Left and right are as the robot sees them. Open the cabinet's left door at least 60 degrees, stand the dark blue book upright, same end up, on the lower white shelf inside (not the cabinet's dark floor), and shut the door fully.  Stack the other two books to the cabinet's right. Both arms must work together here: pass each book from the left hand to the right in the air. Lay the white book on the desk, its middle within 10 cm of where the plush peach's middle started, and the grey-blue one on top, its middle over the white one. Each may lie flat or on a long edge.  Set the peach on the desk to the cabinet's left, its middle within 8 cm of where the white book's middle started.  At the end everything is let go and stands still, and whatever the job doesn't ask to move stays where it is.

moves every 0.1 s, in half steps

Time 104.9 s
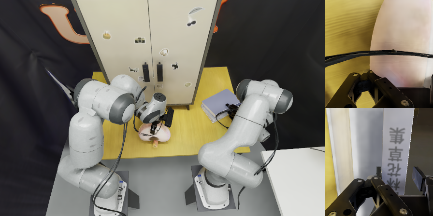C561 R612811424454533582484406529058e601675361 L477801376487599490482487403065e446641334

R496510506477500487534 L436496504500486496490
R494508506471500484525 L436494504502484496490
R494508506469500482515 L434494506502484498490
R496512502469502482505 L436494504502486498490
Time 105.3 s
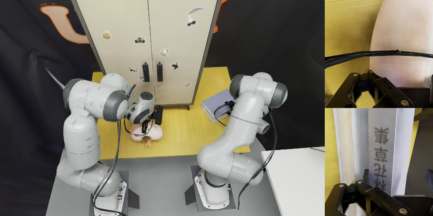C561 R611813425458554573474416547087e592668363 L463800376490599489493489401065e440638333

R502516496469502482500 L438494504502486496490
R502514496469500482500 L436494506502486496490
R509510481473500484500 L434494506502486498490
R516508469475500486500 L434494506502486498490
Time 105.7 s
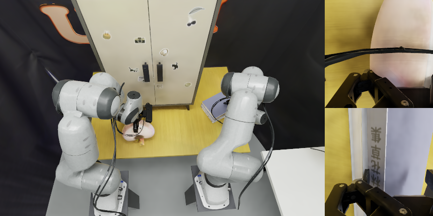C561 R612816424465571561465430562087e583665364 L451799377493599489502490401065e434636333

R523488455486500493500 L436494506502486496490
R525468455494500496500 L434494504502486496490
R523450457 L433494508502486498490
R514446463 L437494508502486498490
